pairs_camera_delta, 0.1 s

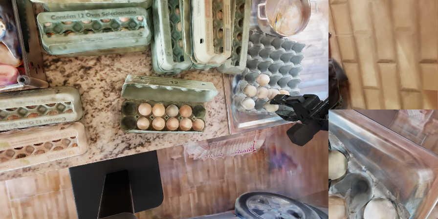R 412 -9 736, -19 -8 98, -60 -78 -18, 38. L -513 -131 294, 10 -96 24, 96 16 24, 95. Camera 694, 23 4 -97

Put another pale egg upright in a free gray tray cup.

R: position x=+0 y=+0 z=+5 rotation rx=-0.2 ry=+0.1 rz=+0.0 grip=-7
